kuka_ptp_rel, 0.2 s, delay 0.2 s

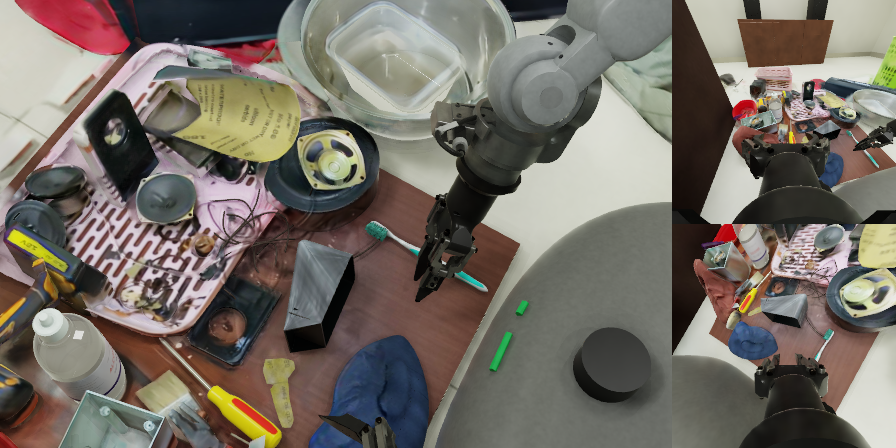R joints -23 44 -59 92 85 -29 15, 318 -72 68, 12 43 -89, 48 -81 -33, 36. L joints 111 -75 -31 -123 -10 16 0, 307 221 236, 81 -12 -58, -15 -99 -1, 97. Camera 169 359 965, 27 -43 -86, -85 -53 0

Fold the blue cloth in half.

R: PTP_REL {A1 2.28, A2 0.92, A3 -3.09, A4 -0.43, A5 -0.55, A6 0.87, A7 -0.86}
R: GRIP(36.7)
